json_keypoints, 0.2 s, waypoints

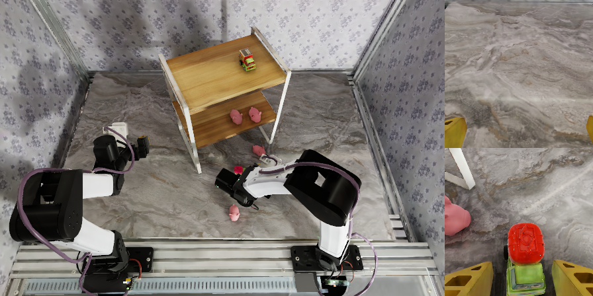R 271 -160 24, 67 -51 -54, -61 -80 1, 43. L 380 321 69, 89 3 -45, 4 -100 2, 93. Camera -112 -4 852, 50 0 -86, -1 -100 -1
{"right": {"points": [190.7, -99.0, 89.5, 289.7, -135.4, 24.2, 251.4, -185.6, 24.6]}, "left": {"points": [272.6, 318.0, 123.4, 381.6, 264.5, 70.1, 377.4, 377.4, 67.9]}}

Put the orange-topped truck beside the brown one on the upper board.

{"right": {"points": [192.4, -102.9, 83.7, 291.0, -139.0, 17.7, 253.0, -189.1, 18.2]}, "left": {"points": [272.7, 318.0, 123.6, 381.7, 264.5, 70.3, 377.5, 377.4, 68.1]}}
